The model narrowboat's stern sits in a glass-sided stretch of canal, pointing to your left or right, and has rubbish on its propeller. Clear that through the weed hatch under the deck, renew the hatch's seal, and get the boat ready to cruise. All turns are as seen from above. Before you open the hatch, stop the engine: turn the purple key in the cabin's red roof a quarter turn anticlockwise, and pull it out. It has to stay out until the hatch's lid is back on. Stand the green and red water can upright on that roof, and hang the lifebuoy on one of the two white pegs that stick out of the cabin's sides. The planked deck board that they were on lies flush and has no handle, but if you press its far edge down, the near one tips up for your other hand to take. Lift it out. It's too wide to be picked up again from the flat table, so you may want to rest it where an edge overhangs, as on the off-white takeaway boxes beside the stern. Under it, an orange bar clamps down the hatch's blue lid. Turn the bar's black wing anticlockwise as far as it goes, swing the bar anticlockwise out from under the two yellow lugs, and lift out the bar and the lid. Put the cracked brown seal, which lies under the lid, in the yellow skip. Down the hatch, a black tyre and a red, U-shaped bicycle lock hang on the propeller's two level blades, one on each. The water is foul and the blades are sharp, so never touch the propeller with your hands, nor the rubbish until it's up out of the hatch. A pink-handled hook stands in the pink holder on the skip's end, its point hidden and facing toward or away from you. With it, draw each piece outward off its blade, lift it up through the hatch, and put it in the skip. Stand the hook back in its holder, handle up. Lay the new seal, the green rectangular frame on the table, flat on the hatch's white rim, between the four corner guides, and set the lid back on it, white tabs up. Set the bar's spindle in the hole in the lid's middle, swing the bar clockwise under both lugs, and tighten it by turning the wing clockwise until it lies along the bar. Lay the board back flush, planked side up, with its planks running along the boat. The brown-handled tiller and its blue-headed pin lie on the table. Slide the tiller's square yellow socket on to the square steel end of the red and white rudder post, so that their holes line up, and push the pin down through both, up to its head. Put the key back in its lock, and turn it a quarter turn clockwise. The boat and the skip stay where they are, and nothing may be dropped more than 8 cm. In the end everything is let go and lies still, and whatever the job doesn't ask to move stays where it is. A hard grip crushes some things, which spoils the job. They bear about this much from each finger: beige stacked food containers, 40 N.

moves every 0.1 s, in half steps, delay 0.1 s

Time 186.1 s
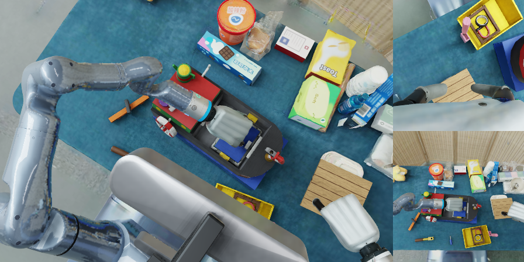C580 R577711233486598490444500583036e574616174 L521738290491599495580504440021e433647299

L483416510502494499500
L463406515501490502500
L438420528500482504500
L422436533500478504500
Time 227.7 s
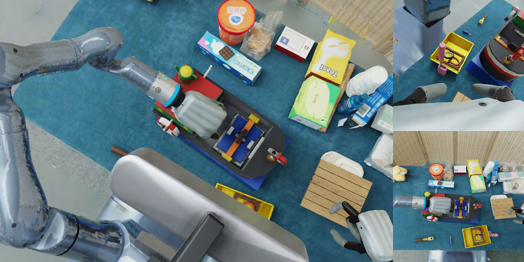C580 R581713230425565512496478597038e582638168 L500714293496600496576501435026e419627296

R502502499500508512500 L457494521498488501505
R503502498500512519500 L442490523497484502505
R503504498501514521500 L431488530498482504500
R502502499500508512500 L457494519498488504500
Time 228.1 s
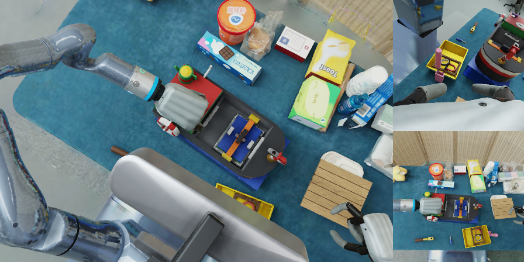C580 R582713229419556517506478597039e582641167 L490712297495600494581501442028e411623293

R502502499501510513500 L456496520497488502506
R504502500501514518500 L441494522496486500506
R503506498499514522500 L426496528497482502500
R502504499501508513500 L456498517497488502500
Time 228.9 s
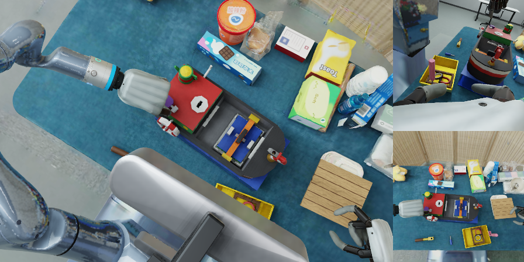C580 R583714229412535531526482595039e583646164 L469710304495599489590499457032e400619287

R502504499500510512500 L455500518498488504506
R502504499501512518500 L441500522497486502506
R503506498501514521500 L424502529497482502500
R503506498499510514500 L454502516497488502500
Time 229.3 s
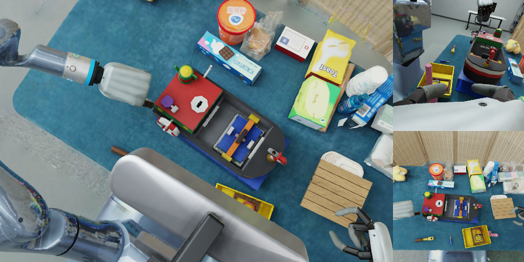C580 R583715228411525538535485592039e583648162 L458710308495599486593500464034e396618285

R503506498499512517500 L456502517497488502505
R505506497499518526500 L442500523497486502505
R503506498500514519500 L449502519498486504500
R503508498500514519500 L481500507498494501500
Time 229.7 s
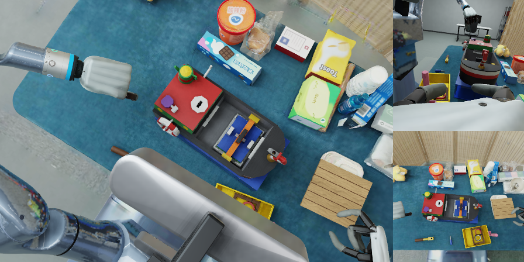C580 R584716228412514546545491589039e582650160 L448710311495599484596500472035e394619284

R503506498500520528500 L497500502
R504512495499524533500 L496502505
R505512497499522533500 L495502503
R505512497500522531500 L497502502
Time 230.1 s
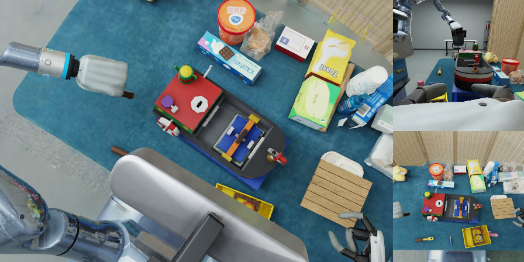C580 R585717227419495558558503581039e582652158 L448710311495599484596500472035e393619284

R504512495500522531500 L497502502
R504512495499524533500 L498502504
R505514497498524532500
R505514497498522532496
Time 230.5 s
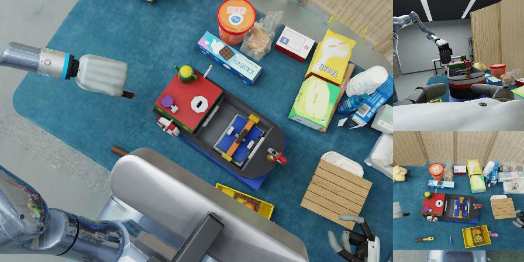C580 R585720227433478571569517570039e581654156 L448710311495599483596500472035e393619284

R504516495498522532500
R504516495498524532500
R502516496498524532500
R503518498498524532500
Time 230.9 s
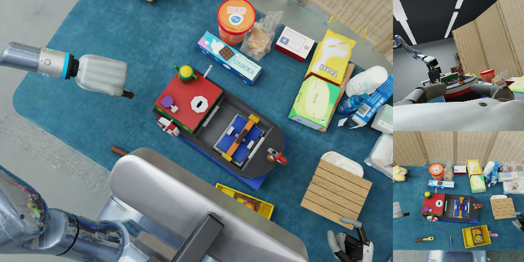C580 R586723226452466581573535558039e581654155 L448710311495599483596500472035e393619284

R505520497499524533500e501504506
R502520496498522532500e501504506
R501520497497522530500
R501522497496522533500
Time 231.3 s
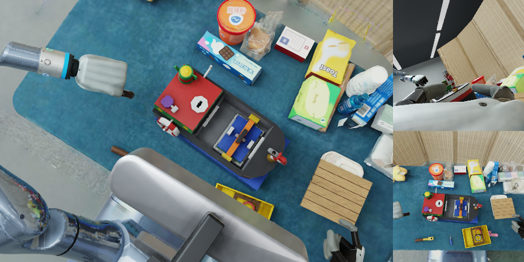C580 R587727225475459588572552545039e581655155 L448710311495599483596500473035e393619284

R502522496496522533500
R502522499495522531500
R503522501497524530500
R502524499497524530500
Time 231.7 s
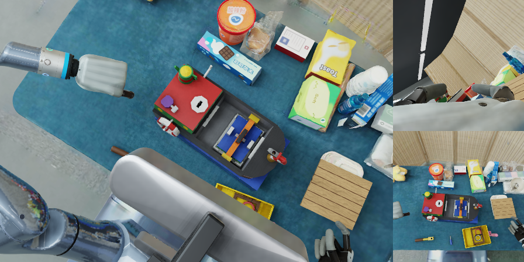C580 R588732224503458591564571530039e581654156 L448710311495599483596500473035e393619284

R499526498496522533500
R498528501496522533500
R500528500494522529500
R500528500495522531495
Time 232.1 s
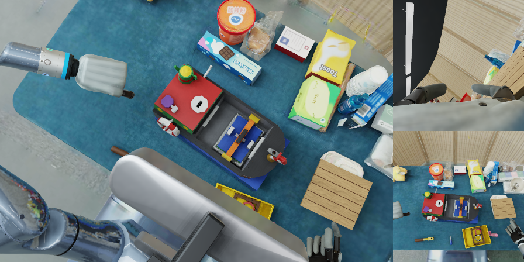C580 R587737224524464590552583520039e582654158 L448710311495599483596500472035e393619284

R498528501495522531495
R498528501494522529500
R500528500495522531500
R500528500495522531500
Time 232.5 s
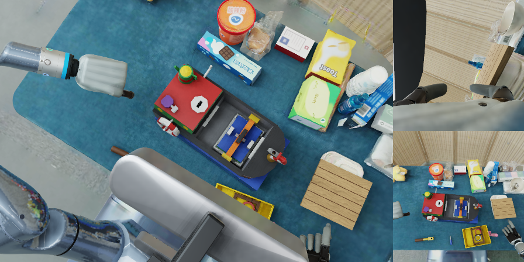C580 R587743223547475585533594509035e582652161 L448710311495599483596500472035e393619284

R500530500495522531500
R498528501494520529500
R498524501496516524500
R501518502497514518500
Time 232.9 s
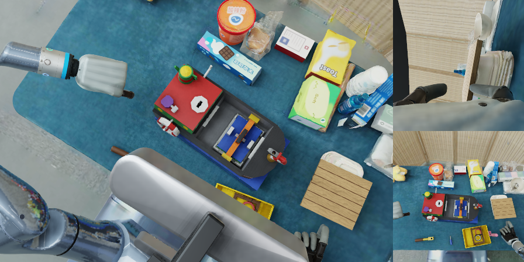C580 R587749223563489577514599502034e583650164 L448710311495599483596500472035e393619284

R501516502497510514500
R501512502498508513500
R501512502498510513500
R501512502497510511500
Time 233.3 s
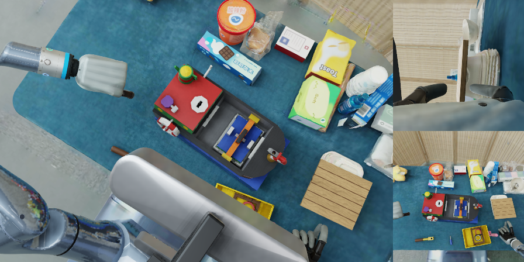C580 R587752223569497572504600500034e583649165 L448710311495599483596500472035e393619284

R501512502497508511500
R500508500500504507500e500500493
Re499502491
hold
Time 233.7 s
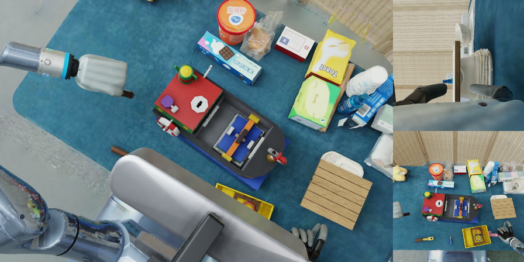C580 R587754223572501570499600499034e583649166 L448710311495599483596500472035e393619284

hold
hold
R508498516
R512498528
R513496529
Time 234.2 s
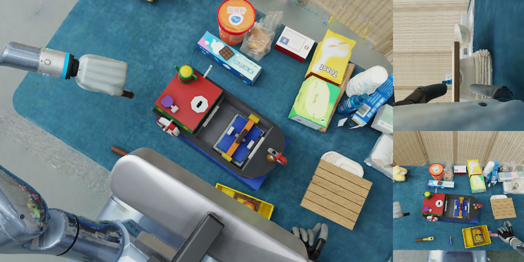C580 R589754226572501570499600499034e583649167 L448710311495599483596500472036e393619284

R509498523
R508498521
R506498517
R505498516
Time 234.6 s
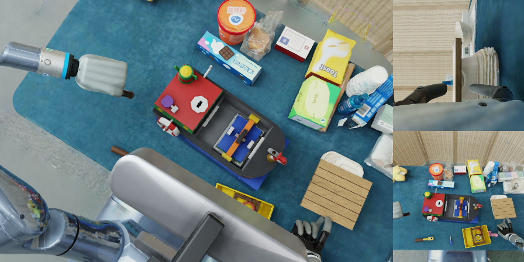C580 R591753229572501570499600499034e583648171 L448710311495599483596500473036e393619284

R504498514
R504498514
R504500511500500500480
R505500509500500500480
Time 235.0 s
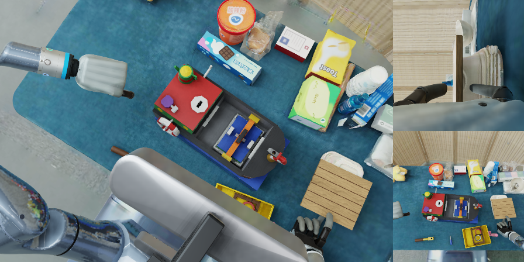C580 R592753232572501570500600499021e583647172 L448710311495599483596500473036e393619284

R502502503500500500482
R499500503500500500489
R499500503501500502494
R498500501500500500494
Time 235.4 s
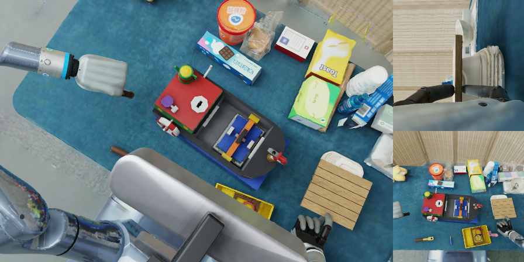C580 R592753232572501570499600499010e583647173 L448710311495599483596500473036e393619284

R500500500500500500494
hold
hold
hold
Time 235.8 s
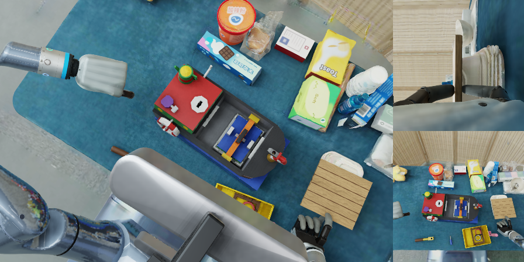C580 R592753232572501570499600499010e583646173 L448710311495599483596500473036e394619284

hold
R499474505 L528494504503500501496
R498448508499502498495 L559490509504502500500
R502456508 L552488509
R496452509500504496495 L547490509502502499494
